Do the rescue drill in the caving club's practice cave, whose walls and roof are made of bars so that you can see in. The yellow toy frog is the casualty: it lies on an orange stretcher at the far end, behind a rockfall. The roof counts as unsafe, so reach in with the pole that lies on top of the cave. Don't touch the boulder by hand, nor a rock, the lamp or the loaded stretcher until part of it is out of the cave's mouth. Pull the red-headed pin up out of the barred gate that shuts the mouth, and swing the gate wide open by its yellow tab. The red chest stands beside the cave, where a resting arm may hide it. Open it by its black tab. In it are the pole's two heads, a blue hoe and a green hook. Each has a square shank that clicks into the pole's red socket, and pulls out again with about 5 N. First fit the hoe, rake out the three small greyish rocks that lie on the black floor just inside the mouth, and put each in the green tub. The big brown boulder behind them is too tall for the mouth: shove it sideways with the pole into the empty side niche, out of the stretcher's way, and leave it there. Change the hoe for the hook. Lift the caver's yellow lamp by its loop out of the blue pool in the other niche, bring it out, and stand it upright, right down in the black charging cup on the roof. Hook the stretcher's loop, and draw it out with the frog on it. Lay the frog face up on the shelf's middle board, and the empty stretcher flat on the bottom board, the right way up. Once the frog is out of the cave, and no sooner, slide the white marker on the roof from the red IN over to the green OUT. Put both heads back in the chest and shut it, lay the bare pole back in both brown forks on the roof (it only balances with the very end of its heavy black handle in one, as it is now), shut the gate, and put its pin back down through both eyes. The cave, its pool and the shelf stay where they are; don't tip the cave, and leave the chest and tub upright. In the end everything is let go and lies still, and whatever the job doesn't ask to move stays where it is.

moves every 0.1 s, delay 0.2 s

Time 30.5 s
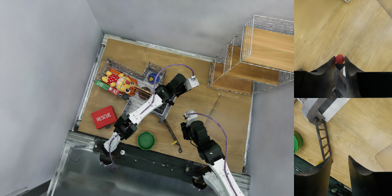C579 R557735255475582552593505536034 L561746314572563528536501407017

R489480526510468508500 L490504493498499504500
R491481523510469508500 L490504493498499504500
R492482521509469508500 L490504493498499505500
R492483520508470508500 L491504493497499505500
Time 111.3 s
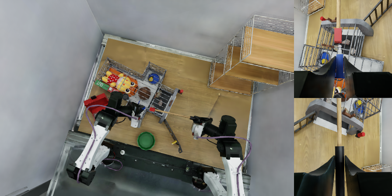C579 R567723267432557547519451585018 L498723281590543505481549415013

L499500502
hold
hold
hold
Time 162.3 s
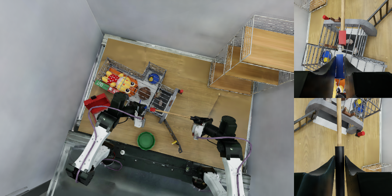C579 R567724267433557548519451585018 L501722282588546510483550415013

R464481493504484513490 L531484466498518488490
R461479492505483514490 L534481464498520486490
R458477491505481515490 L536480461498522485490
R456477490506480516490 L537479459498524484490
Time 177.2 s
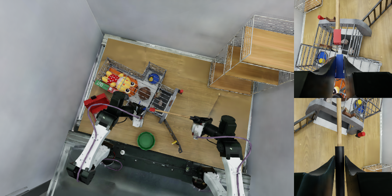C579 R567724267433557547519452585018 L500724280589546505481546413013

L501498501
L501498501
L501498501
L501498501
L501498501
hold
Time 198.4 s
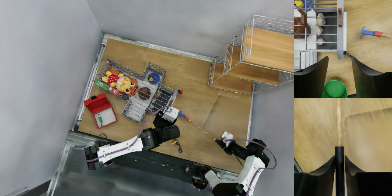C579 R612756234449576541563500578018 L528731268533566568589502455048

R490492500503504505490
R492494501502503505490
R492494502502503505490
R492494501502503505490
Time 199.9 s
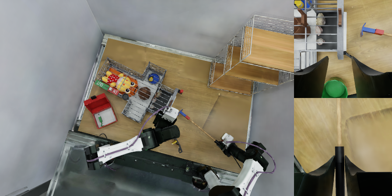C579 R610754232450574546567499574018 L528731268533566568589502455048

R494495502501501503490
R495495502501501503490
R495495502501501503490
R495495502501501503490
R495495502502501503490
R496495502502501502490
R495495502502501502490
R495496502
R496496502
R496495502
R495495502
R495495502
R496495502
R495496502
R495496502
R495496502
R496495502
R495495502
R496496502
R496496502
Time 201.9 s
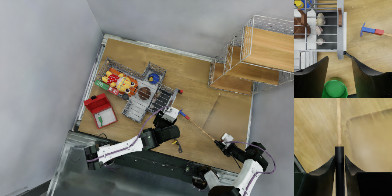C579 R610754232450573546567500574018 L528731268533566568589502455048

R496497501
R496497501
R497497501
R497497501
R496497501
R496497501
R496497501
R496497501
R496497501
R496497501
R497497501
R497497501
R497497501
R497498501
R497498501
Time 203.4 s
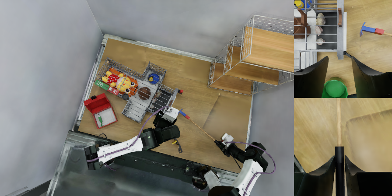C579 R609754233450573547568499574018 L528731268533566568589502455048

R497498501
R497498500
R498498500
R498498500
R497498501
R497498501
R497498501
R498498500
R498498501
R498498501
R498498501
R498498501
R498498501
R498498501
R498498501
R498498501
R498498501
R498498501
R498498501
R498498500
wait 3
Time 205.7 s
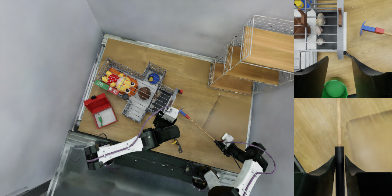C579 R609753233449572547568500573018 L528731268533566568589502455048

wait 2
R500503510501499500490
R501506519503498500490
R497509528504496501490
R496511534505495501490
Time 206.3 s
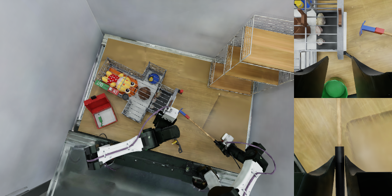C579 R609753233449572548568500573018 L528731268533566568589502455048

R493513534504495501490
R492512534504495501490
R490510531503496501490
R489509530503497501490
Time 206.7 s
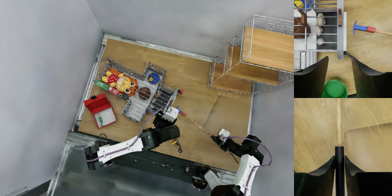C579 R605755241444570545563499578018 L528731268533566568589502455048

R488507528503498501490
R487506528503499501490
R486506528503499501490
R485506528504499501490
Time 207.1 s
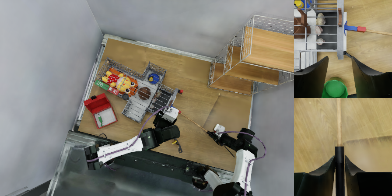C579 R599757247441568543559500581018 L528731268533566568589502455048

R485505529504499501490
R485505529504499501490
R486503528504499501490
R486503527505499502490
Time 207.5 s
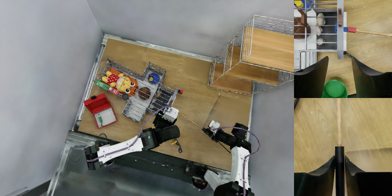C579 R593758252438567541556501583018 L528731268533566568589502455048

R487501526506499502490
R487500525506499503490
R488500525506499502490
R488499525506500502490
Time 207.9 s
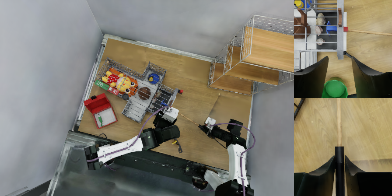C579 R588758256436565540554502584018 L528731268533566568589502455048

R487500525505500500490
R487500525505501499490
R487501525504500498490
R489501526504501496490
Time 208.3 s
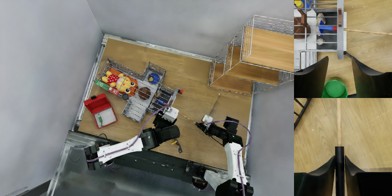C579 R583758260434563540553502585018 L528731268533566568589502455048

R491501526504501495490
R494500527505502494490
R498498527506502494490
R502498527507503494490
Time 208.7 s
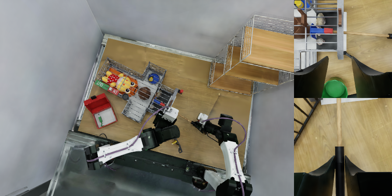C579 R576758262431562537551504586018 L528731268533566568589502455048

R503498524506503494490
R502497523506502495490
R501498521505502495490
R500498520505502495490
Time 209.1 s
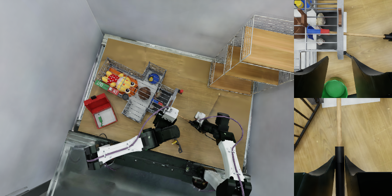C579 R573759263431563536551506586018 L528731268533566568589502455048

R501498521505502495490
R504497521506502495490
R506497522507502494490
R508497523508502494490
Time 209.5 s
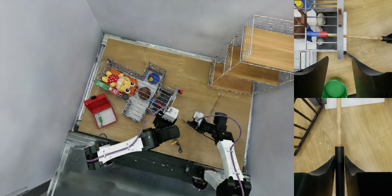C579 R571759262431564534550508586018 L528731268533566568589502455048

R508496523508502494490
R508496523508502494490
R508496523508502494490
R507496523508501494490
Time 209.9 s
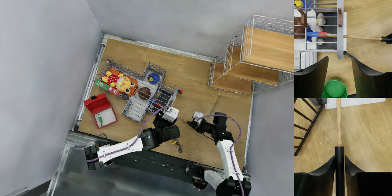C579 R571759262431564534551509586018 L528731268533566568589502455048

R507496523508501495490
R507496523508501495490
R507496523508501495490
R507495523509501495490
R507495523509501495490
R507495522508501495490
R507495519508501495490
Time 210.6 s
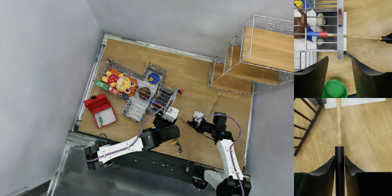C579 R571759263431564534551509586018 L528731268533566568589502455048

R506495518507501495490
R506496517507501495490
R506496517507501496490
R505495517507501496490
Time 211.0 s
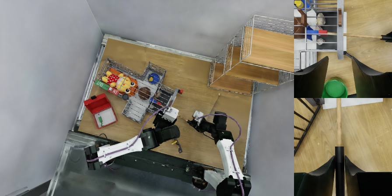C579 R571759263432564535551508586018 L528731268533566568589502455048

R505495517507501496490
R505495517507501496490
R505495517507501496490
R505495517507501496490
R505495517507501496490
R505495516506501496490
R504497512505501497490
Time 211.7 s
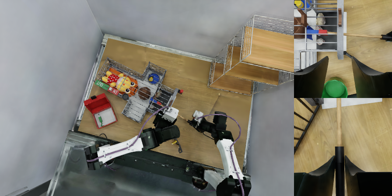C579 R572759264433565536551506586018 L528731268533566568589502455048

R503499507
R501501502
hold
hold
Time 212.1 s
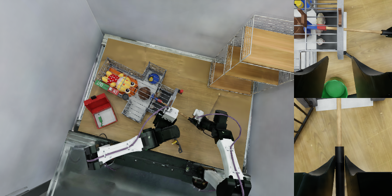C579 R573758268435565539552501585018 L528731268533566568589502455048

hold
hold
hold
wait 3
R500502499
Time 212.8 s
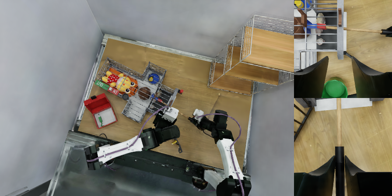C579 R573758268435565540552500585018 L528731268533566568589502455048

R501504499499500499490
R502507499498501498490
R502510499498501497490
R502512498497501496490
R501514497496501496490
R501516496496501495490
R500517495495501496490
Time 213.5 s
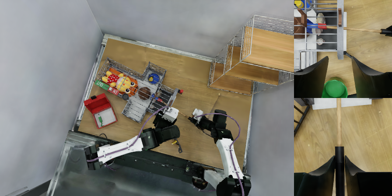C579 R573759268437567540553499585018 L528731268533566568589502455048

R500518495495500496490
R499514495496500498490
R499510496497500499490
R502505490495500498490
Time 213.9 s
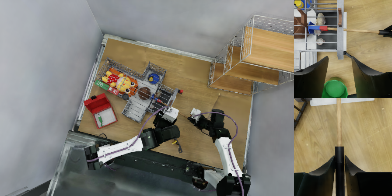C579 R573761268439570538552499585018 L528731268533566568589502455048

R506502484492500496490
R509497481491499494490
R511490482491499493490
R516485484494498492490
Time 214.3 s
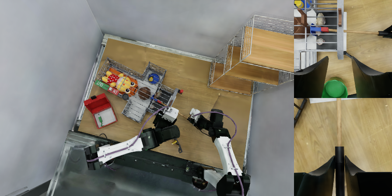C579 R573763268440571537553500585018 L528731268533566568589502455048

R519485483495499492490
R522489479496499494490
R524492476497499496490
R526495474497500497490
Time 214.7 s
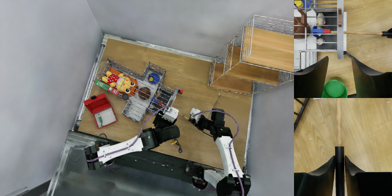C579 R575759266443575532551502586018 L528731268533566568589502455048

R525497472497499498490
R522498471496499499490
R520499470496498500490
R518500469496498501490
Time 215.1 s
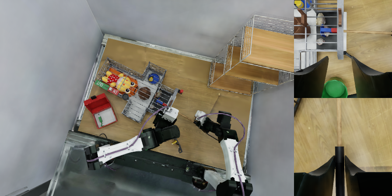C579 R581758262445577533553501585018 L528731268533566568589502455048

R517500468496498502490
R517500467496498502490
R516500467495498502490
R515499468495498503490
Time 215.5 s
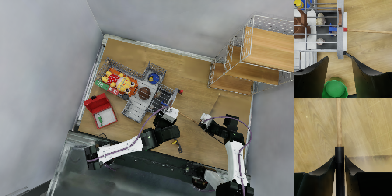C579 R589757258447578534554500584018 L528731268533566568589502455048

R514499468496498503490
R514497470496498502490
R515496472497499502490
R513497470497500502490
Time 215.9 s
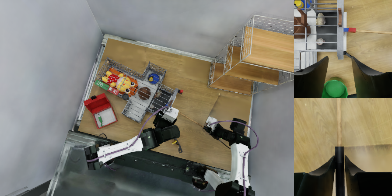C579 R596757254447578534555501584018 L528731268533566568589502455048

R512498469497501502490
R510500466497501503490
R506502464496501503490
R506503464496500504490
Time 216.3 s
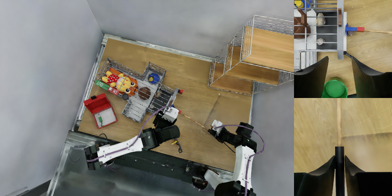C579 R602757249448578536557500582018 L528731268533566568589502455048

R507502467495499505490
R510499471496498504490
R512498474496498505490
R507498480496497505490
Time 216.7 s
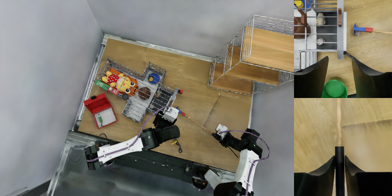C579 R609757242451578538560499580018 L528731268533566568589502455048

R504495482497499506490
R499493482498501507490
R492492480498503508490
R486492481499504509490
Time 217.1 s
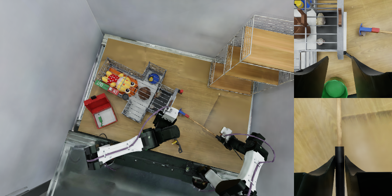C579 R614757239450578539560499580018 L528731268533566568589502455048

R480492484499503509490
R476491484500503510490
R474492484500503511490
R475493486499503512490
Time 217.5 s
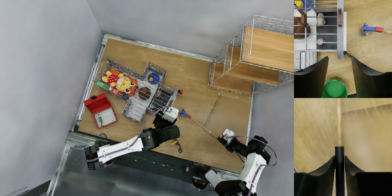C579 R616757237452577541563499578018 L528731268533566568589502455048

R476492488501504510490
R478489490504506508490
R479490490504505508490
R482491493503505508490
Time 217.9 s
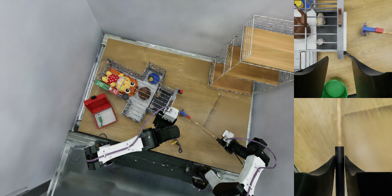C579 R614756235451577542564498577018 L528731268533566568589502455048

R484495495501503509490
R484498494499503510490
R484498494499502510490
R484498494499502509490
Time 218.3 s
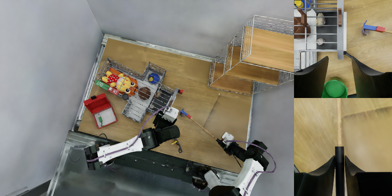C579 R613754234454575547566494575018 L528731268533566568589502455048

R484498494499502509490
R484498494499502509490
R484498494500502509490
R485498494500502509490
R484498494500502509490
R485497495500502509490
R485497495500502509490
R485497495500501509490
R485497494500501509490
R485497494500502509490
R485497494499502509490
R485497494499502509490
R485498494500501508490
R485498494500501509490
R485497494500501509490
R485497494500502509490
R485498494499502509490
R485498494499502509490
R485498494500501508490
R485498494499501508490
R486497494500501508490
R485497494500501508490
R485498494499501508490
R485498494499502509490
R485498494499501508490
R486498494499501508490
R486498494500501508490
R486498494499501508490
R485498494499501508490
R486498494499502509490
R486498494500501508490
R485498494499501508490
R485498494499501508490
R485498494499501508490
R486498494499502508490
R486498494500502508490
R486497494499501508490
R487497495499501508490
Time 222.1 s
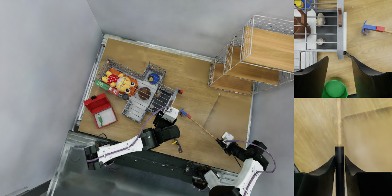C579 R612754234453575547567495574018 L528731268533566568589502455048

R487497495499501507490
R488497495499501507490
R488497495499501507490
R488497495499501507490
R488497495499501507490
R488497495499501507490
R489497495499501507490
R491498496500501505490
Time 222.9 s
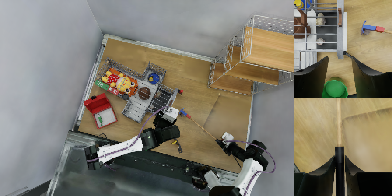C579 R611754234452574547567496574018 L528731268533566568589502455048

R494499497500501503490
R496500497
R498500498
R498499498
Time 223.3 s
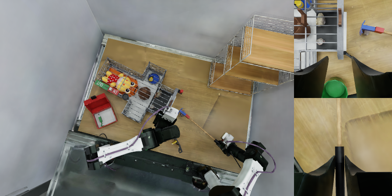C579 R609754234449572547568500574018 L528731268533566568589502455048

R499499498
R499500498
R495502501501499501490
R491503503
R485505505503498501490
R481505506504497501490
R480504508505497500490
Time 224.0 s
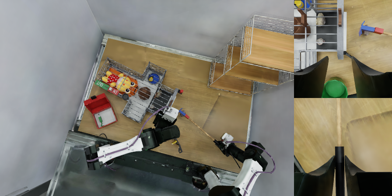C579 R608754233448571547568501574018 L528731268533566568589502455048

R480504510505497500490
R482503514504497500490
R483503518504497500490
R485502523504498500490
